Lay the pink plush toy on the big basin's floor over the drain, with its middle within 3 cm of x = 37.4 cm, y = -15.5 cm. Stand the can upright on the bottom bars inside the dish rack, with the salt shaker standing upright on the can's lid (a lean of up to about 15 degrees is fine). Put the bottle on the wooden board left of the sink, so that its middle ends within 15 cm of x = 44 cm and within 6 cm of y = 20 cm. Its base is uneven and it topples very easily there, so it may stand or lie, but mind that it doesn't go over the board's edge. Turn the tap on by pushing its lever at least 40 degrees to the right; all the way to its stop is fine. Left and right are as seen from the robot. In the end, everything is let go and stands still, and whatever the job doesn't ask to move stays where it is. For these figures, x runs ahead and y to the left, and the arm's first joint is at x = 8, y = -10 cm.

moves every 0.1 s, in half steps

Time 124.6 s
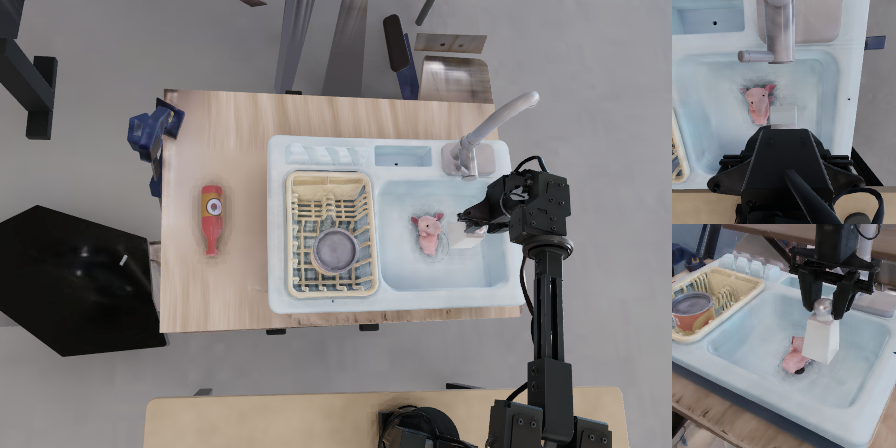C573 R585665292501600499400501497025

R438464488
R433476485500496500500
R428482482
R430482483
R430482483
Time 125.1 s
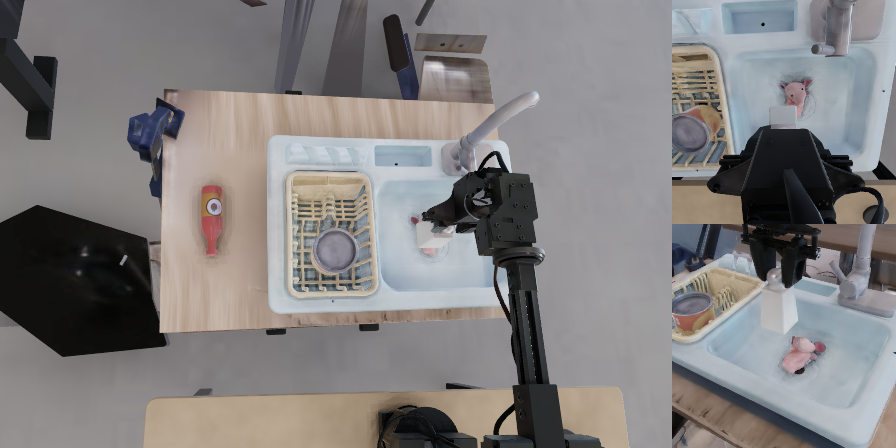C573 R568659289501600501400501497025

R429484485
R428480486
R428478489503494499500
R428482489
R428488486498496499500
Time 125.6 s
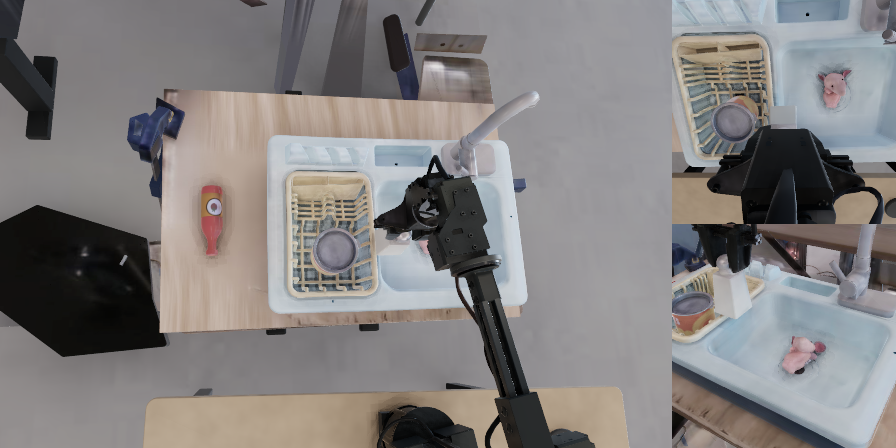C573 R551657286501600500400501497025

R429488487
R436490489
R453492491
R461494494
R466496494
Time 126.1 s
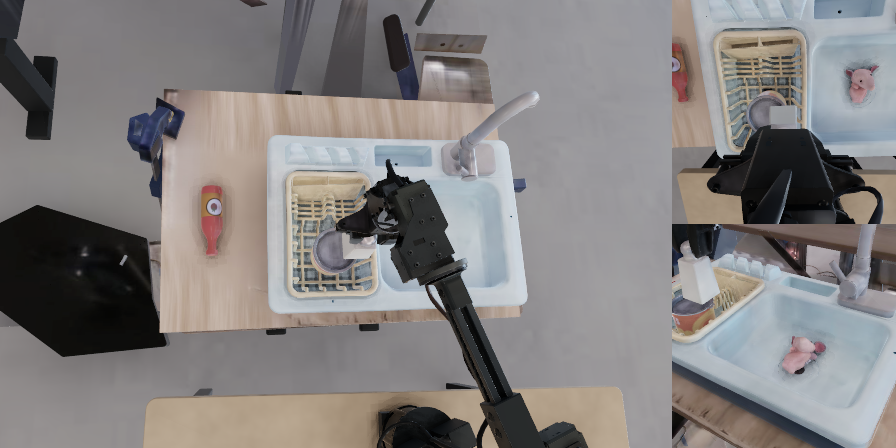C573 R540654284500600501400500497025

R467498495
R473498497501498498500
R481498497
R488502497
R492506497
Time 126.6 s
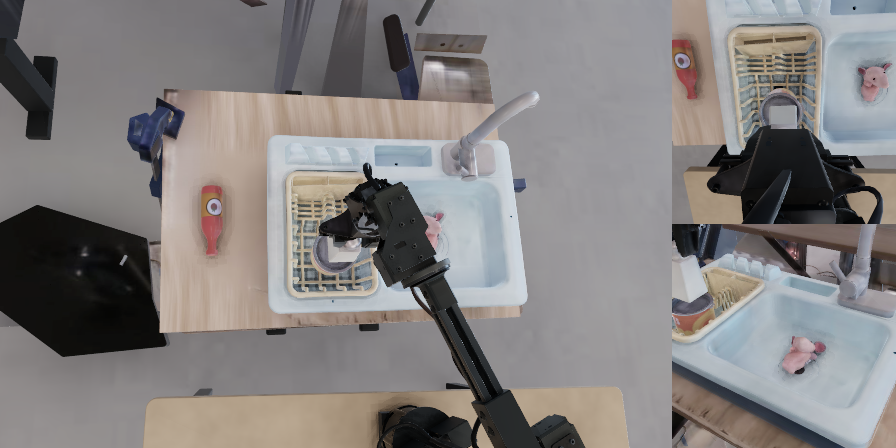C573 R535655283500600501400500496025

R493510496
R491510496498498499500
R492508497
R497504498
hold
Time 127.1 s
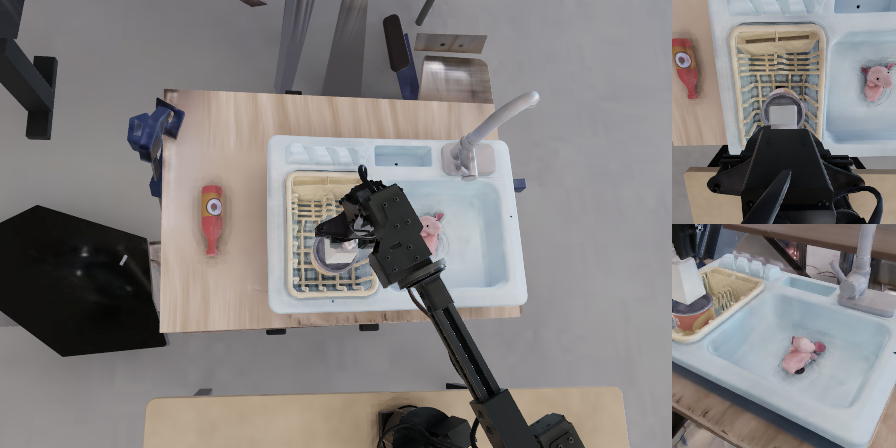C573 R534656283500600501400500496025

hold
hold
hold
hold
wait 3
R499508502501498498500
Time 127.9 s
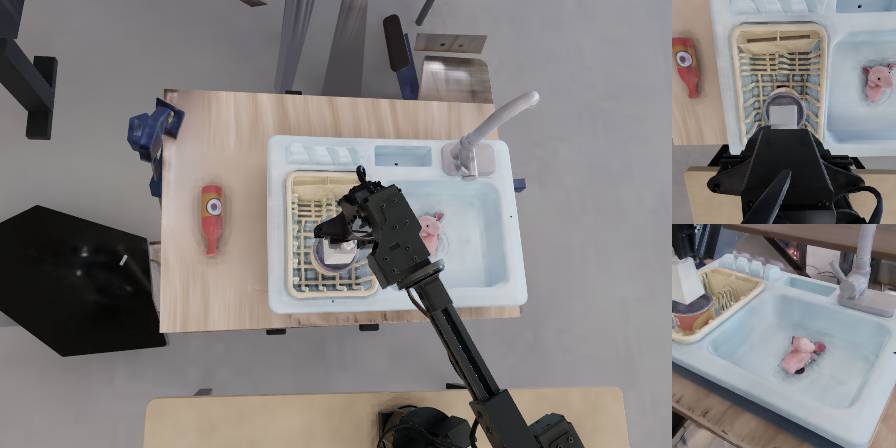C573 R534656283500600501400500495025

R498516503
R499516502
R502514501
R502514501
R503516499
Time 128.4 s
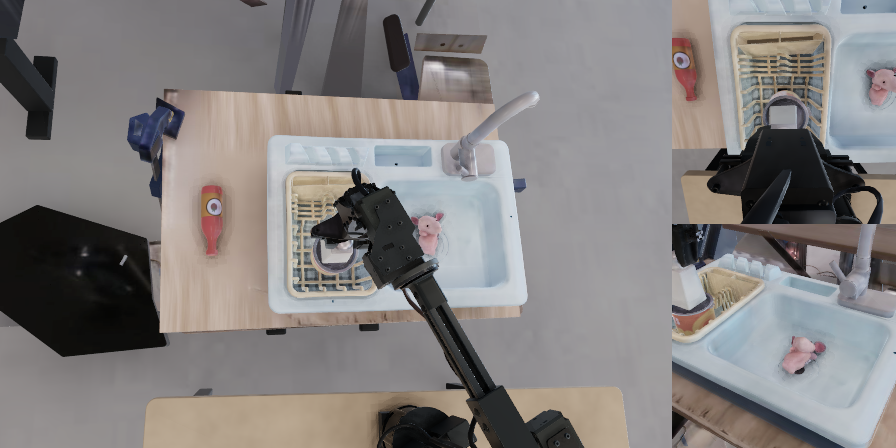C573 R534659283500600501400500495025

R503516499
R502510501501500498519
R502504501501500498519
R500502500500500500513
hold
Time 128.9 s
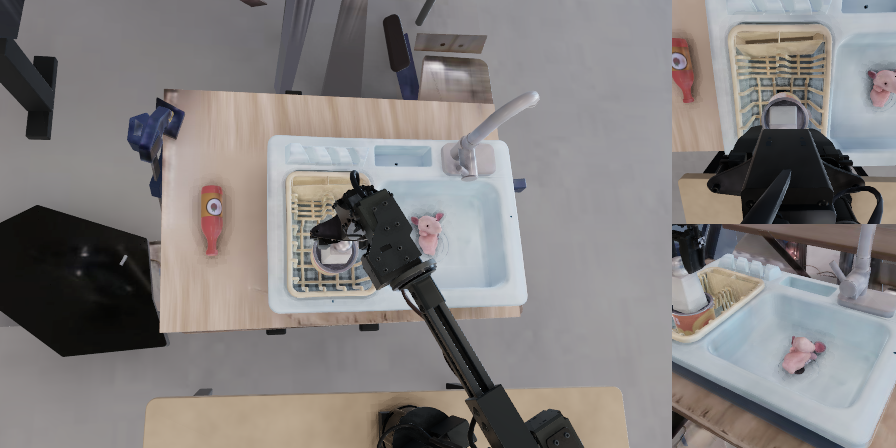C573 R534661283501600502400501495042

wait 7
R502474501504500501500
R501446503511500502500
R517436511515500503500
R533438519518500502500
R551464524519500500494
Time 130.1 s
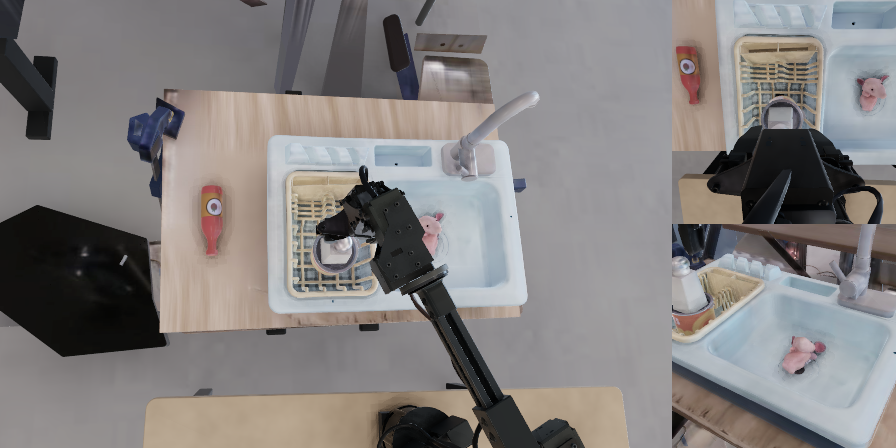C573 R536653285501600509400502492042

R561490528517502499494
R564508530516504501488
R562518529513504502488
R562524526509504501488
R559526527508504503491
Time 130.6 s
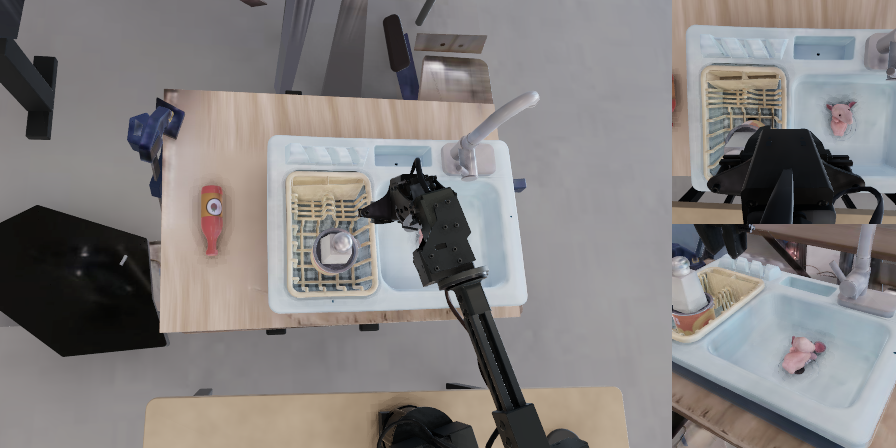C573 R549656293500598522400502492024

R559530527508504503488
R561532528507506500491
R559530527509506501490
R558528528509504504494
R552520534508504503494
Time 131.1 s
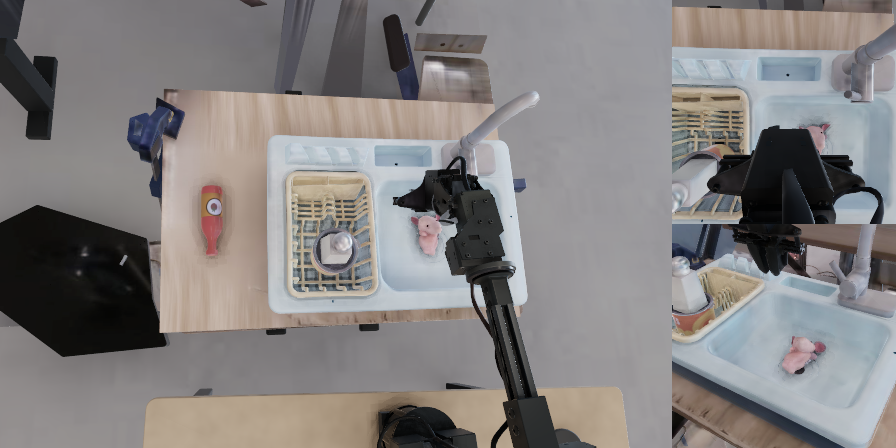C573 R562662300500595532400503492006

R544510536508504503495
R533504534508504503500
R521502519506504502500
R516496520
R512494522502500501500
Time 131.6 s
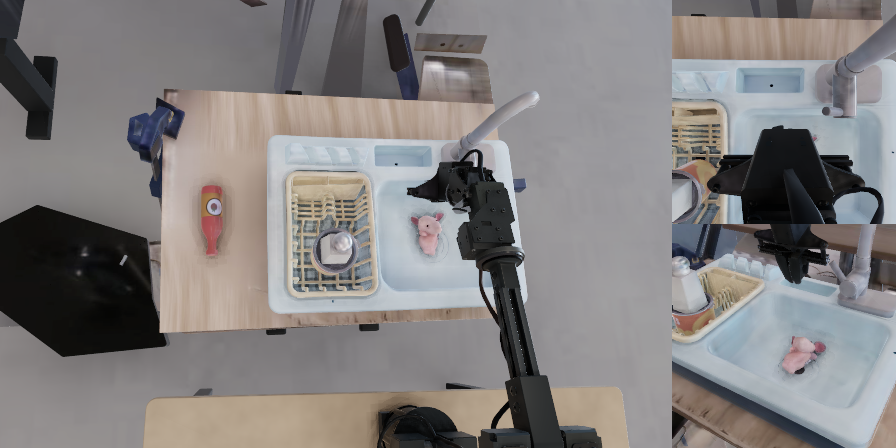C573 R568665305501594534400503493000

R514496523
R511496519
R511496517
R509496515
R509496515
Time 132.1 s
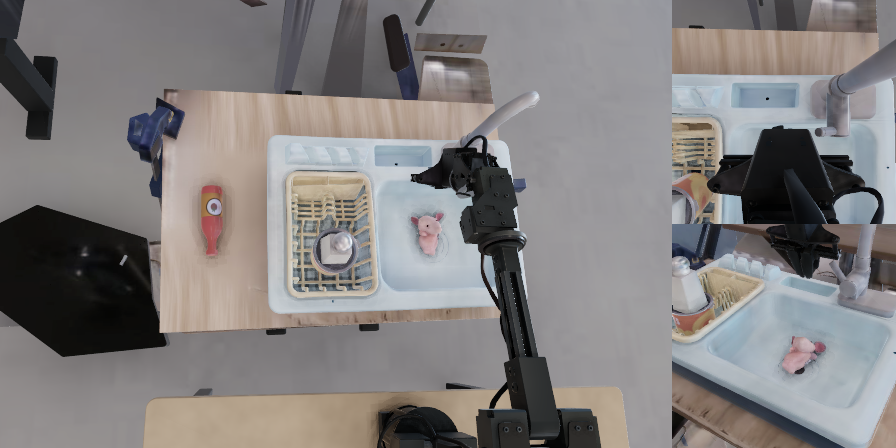C573 R569665310501594535400503493000

R509494515
R506496509
R505496503
R504496501
R504494501
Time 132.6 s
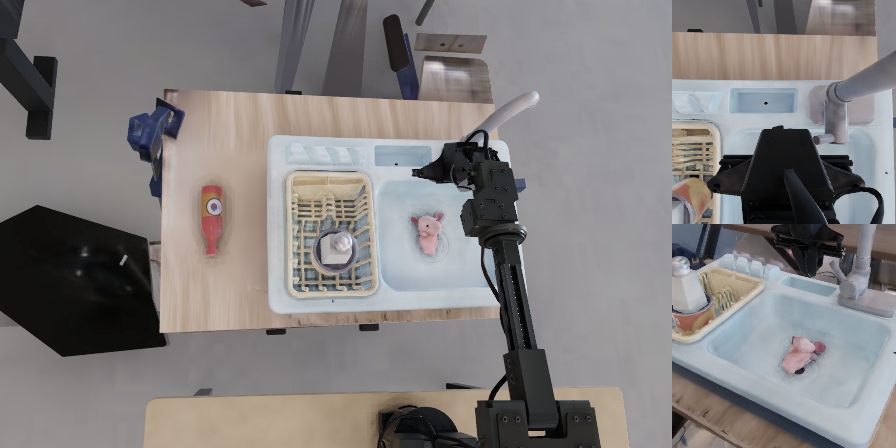C573 R569665311501594535400503493000

R504494501
R504496501
hold
hold
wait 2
R514500500499502502500
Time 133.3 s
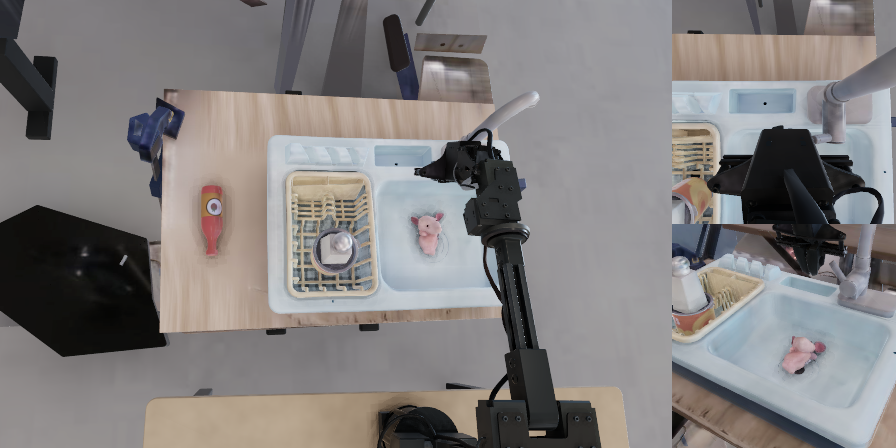C573 R570664311500594535400502494000

R528498501
R535496501
R535496501499502502500
R531494501
R523492501
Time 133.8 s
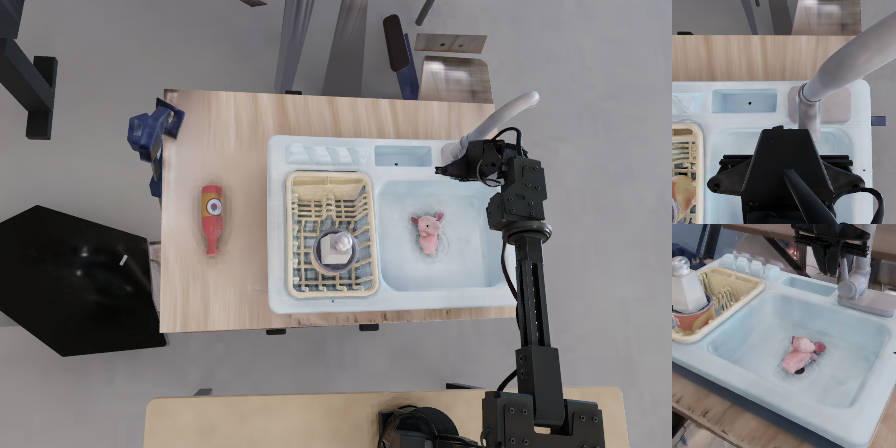C573 R577662311499594534400501494000

R516494501
R512496500
R512496500
R513494502
R514498500
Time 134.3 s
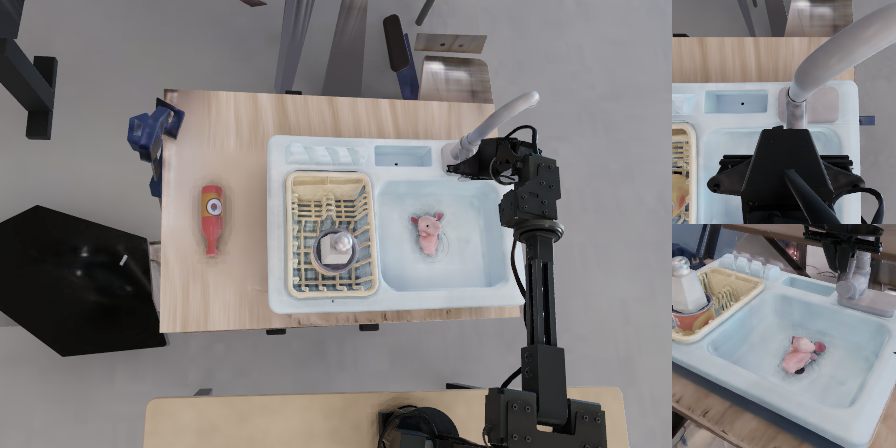C573 R580661312499594534400501494000

R514500500
R510500499
R504500501
R504500501
R504500501
R504502501
R506502499
hold
R485496486496502499500
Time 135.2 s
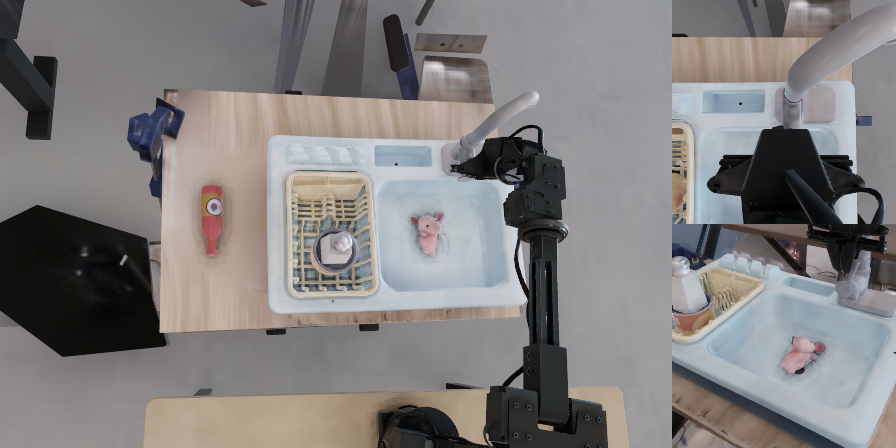C573 R581661311499594534400501494000

R471492471492502497500
R461482460491500496511
R460476455488496497511
R457478455489494498522
R467482459492496497516
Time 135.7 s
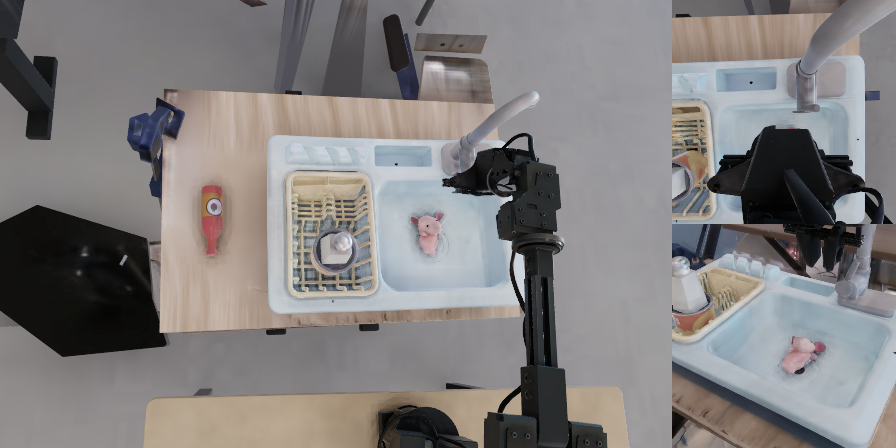C573 R576657303500597525400501497020

R472486465492496497509
R476488470494496498519
R480492475494498498518
R484494477497498498510
R484496480497496498500
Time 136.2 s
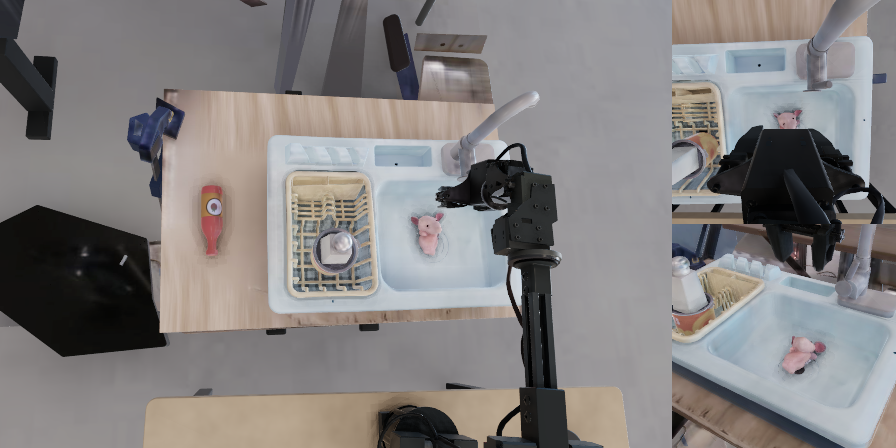C573 R573655297500598520400501497041

R487496484
R487498484497498498508
R485498483494498498508
R487498484497498498505
R490498489
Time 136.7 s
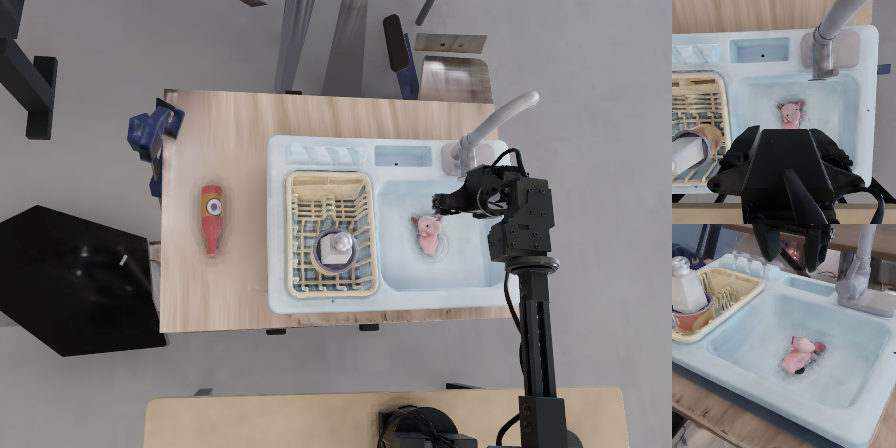C573 R571654295500598518400501497048

R493498493
R493500496
R493502496
R493502496
R493502496
R494500498
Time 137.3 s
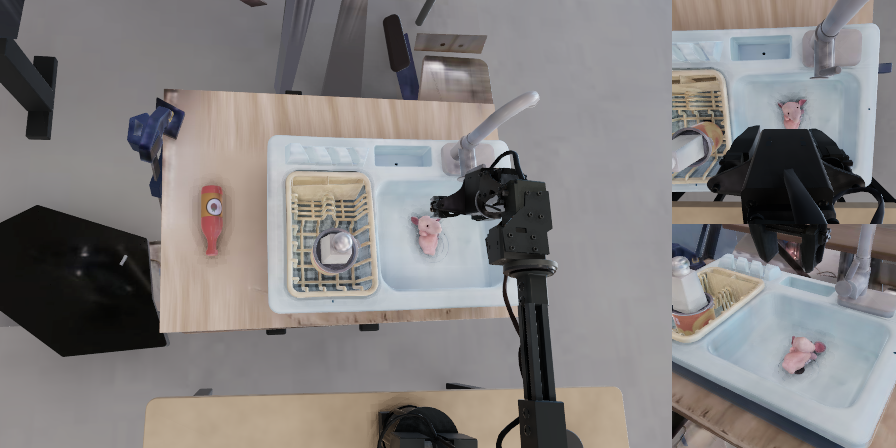C573 R571654294500598517400501496048

hold
hold
hold
hold
hold
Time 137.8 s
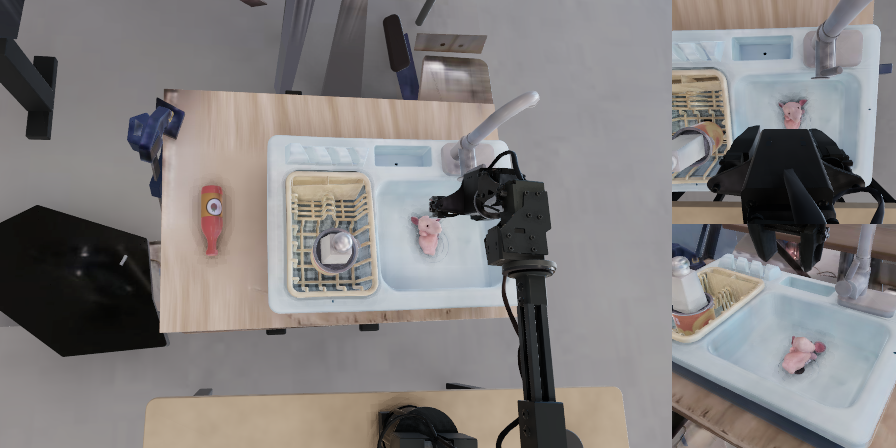C573 R571654294501598518400501496048

hold
hold
hold
hold
hold
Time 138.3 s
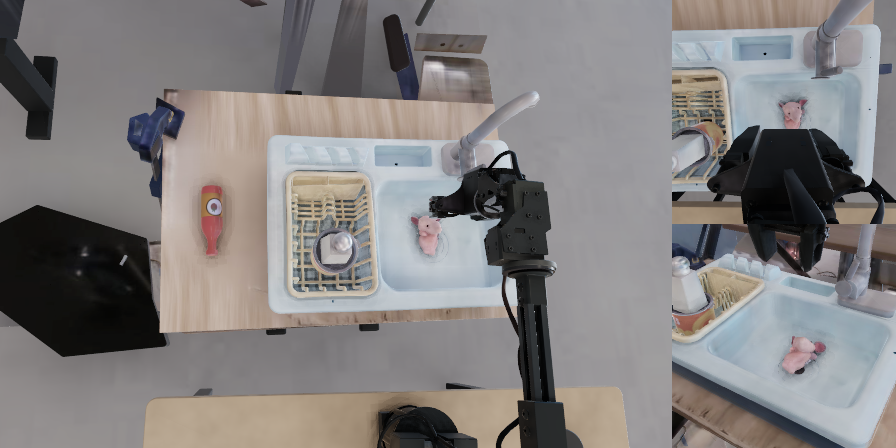C573 R571654294501598518400501496048

hold
hold
hold
hold
hold
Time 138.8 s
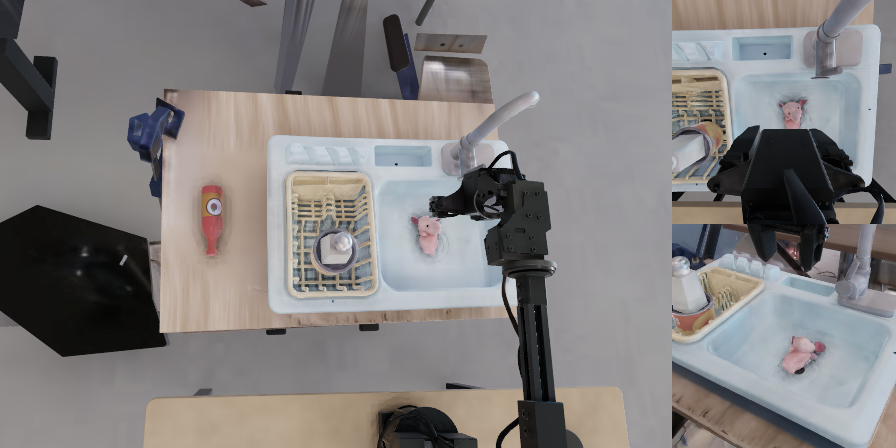C573 R571654294501598518400501496048

done
